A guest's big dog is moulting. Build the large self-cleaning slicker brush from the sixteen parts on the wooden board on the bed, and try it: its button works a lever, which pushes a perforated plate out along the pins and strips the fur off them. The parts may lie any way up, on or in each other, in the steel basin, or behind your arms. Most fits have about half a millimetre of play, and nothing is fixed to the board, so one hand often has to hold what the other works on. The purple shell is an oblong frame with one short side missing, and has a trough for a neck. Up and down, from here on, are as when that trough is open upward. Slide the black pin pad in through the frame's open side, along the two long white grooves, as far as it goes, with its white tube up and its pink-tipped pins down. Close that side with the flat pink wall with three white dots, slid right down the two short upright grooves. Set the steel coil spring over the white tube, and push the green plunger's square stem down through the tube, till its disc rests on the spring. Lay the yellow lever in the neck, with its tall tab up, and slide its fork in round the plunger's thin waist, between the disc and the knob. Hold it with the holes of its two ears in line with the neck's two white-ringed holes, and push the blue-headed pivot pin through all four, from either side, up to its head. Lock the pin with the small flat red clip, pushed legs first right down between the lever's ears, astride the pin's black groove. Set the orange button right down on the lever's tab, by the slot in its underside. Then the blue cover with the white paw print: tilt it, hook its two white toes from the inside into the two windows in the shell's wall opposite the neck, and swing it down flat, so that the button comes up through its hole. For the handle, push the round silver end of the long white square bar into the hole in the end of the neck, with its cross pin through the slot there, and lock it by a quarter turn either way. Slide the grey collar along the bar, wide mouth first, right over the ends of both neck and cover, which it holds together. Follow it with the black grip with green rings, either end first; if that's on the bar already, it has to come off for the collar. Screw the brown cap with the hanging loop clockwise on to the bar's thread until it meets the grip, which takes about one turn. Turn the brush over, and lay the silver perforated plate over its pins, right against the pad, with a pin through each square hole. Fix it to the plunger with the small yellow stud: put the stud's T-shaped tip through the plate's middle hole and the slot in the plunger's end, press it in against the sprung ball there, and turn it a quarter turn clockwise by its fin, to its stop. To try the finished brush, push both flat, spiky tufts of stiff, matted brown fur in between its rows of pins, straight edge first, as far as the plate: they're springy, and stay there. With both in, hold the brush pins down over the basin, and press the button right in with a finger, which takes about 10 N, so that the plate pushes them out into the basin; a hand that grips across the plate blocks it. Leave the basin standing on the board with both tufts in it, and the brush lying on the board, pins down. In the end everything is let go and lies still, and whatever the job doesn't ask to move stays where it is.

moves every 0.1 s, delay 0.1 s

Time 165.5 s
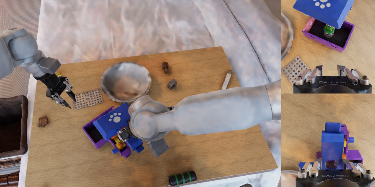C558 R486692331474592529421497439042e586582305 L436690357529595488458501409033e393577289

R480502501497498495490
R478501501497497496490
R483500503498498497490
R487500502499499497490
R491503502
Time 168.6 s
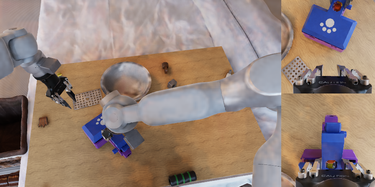C558 R474701333481596522423500436042e571590313 L436690357529595488458501409033e393577289

hold
hold
hold
hold
hold
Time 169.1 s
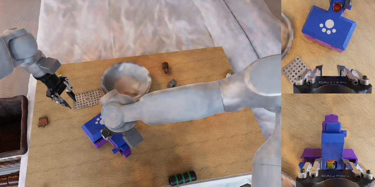C558 R474701333481596522424500436042e571592313 L436690357529595488458501409033e393577289

hold
hold
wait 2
R501504500502500502490
R501506500504500504490
R502505498503500502490
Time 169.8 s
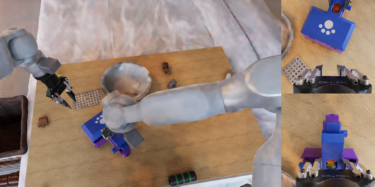C558 R474702334478594525424499435042e572593313 L436690357529595488458501409033e393577289

R502505497502500502490
R501505497503500502490
R502506497503500503490
R502506497503500503490e512516499
R502507497504500504490e513518499
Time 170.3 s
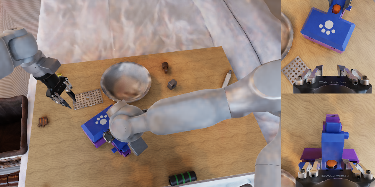C558 R474704333474592530424500435042e576596313 L436690357529595488458501409033e393577289

R502508496505500504490
R502505496503500502490
R502505496502500502490
R502507497504500504490
R502505497502500503490
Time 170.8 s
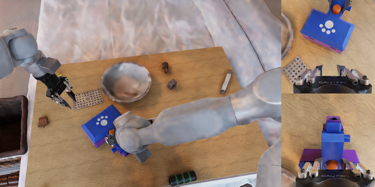C558 R475707333468587538424500435042e579601312 L436690357529595488458501409033e393577289

R502503496
R501501497
R501501497
R501501497
R501501497
R501501498
R501501498
R501501498
R501501498500500499517
R500501499500500500517
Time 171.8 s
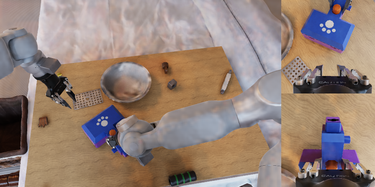C558 R475708332468587537423499436044e581603312 L436690357529595488458501409033e393577289

R498499501501499500514
R499499503
R499499503
R499499502
R499498502
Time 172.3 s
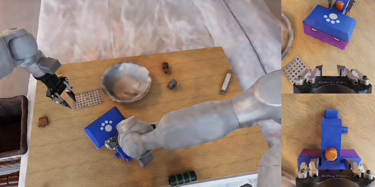C558 R475708332468587537424500435058e581602312 L436690357529595488458501409033e393576288

R499498502
R503490498 L512499492502503503540
R507482495 L524498483504506505540
R509478492 L533497477504508506532
R506487495 L519499484501505504513
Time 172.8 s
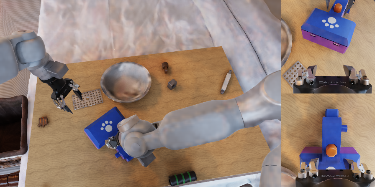C558 R477702331468587538424500435058e583600311 L443690353522597491453503412072e395572287

R509492505503499500500 L519502484501506503500
R515493513506499499500 L523504482503507505500
R519492516507499498500 L531504477504508506500
R512495509504500499500 L520501485502505503500
R515498514504499499500 L518504485502505503500
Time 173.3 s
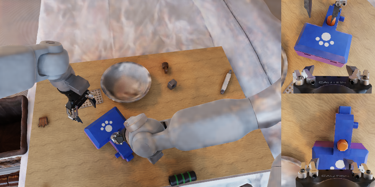C558 R482698336468584545425506435058e589596308 L454691345515599493444503417075e400567288

R520499523508497498500 L521508484504506505500
R525500529509497497500 L529509478503509506500
R516502517505498497500 L519505485502506504500
R518501518506498497500 L519508486502505503500
R521500523508495496500 L523512484504506505500
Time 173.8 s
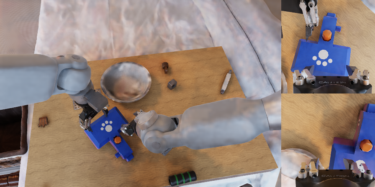C558 R490697347468578554429518432058e594594305 L464694338507600498437503422075e407564291

R528502527509495495500e513490491 L529515478503508506500
R518501517505498497500 L517509485501506503500e512502509
R518502515504497497500 L516511487502505503500e512505510
R520501520507493495500 L521516485503505504500
R528503524508494494500 L527519479502508505500
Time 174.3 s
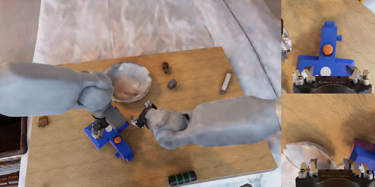C558 R500697358467572561438533428058e598591301 L475701330499600503429502430075e415564296

R528503523507492494495 L519514485502506504500
R530503524507491493495 L515511489502504502500
R526502521506494494500 L509508493501503501500e504510508
R525502519506493493500 L504504495e497510505
R527503520507490491500 L501501498
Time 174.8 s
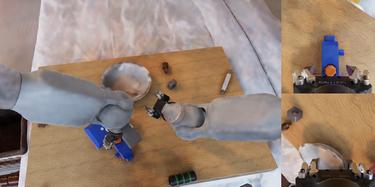C558 R511697368465568564455548425054e603588297 L481706325495600506424500435075e423566301

R524503516505494493500
R525503516504493493500
R527503518504489490500
R525502516503494493500 Le494506502
R523502514503493493500 Le494507502
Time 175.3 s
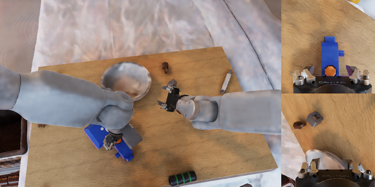C558 R523698377465568565475560424054e604583295 L481706326495600506424500435075e422567301

R528505514504489489500
R524502513503494492500
R522502512502494492500
R526504513502489489500
R536505518502488486500
